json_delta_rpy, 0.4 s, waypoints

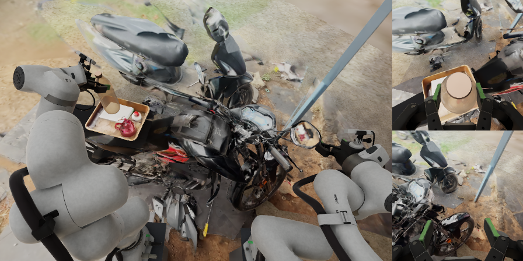R 354 -495 1199, 85 0 -53, 3 -100 4, 91. L 555 460 1244, 65 -30 -70, -49 -87 -8, 62. Camera -120 23 1950, 54 2 -84, 6 -100 2

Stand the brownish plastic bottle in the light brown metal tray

{"left": {"position": {"x": 8.9, "y": 73.2, "z": -17.6}, "rotation": {"roll": 1.4, "pitch": 2.0, "yaw": -1.3}, "grip": 0.24}}
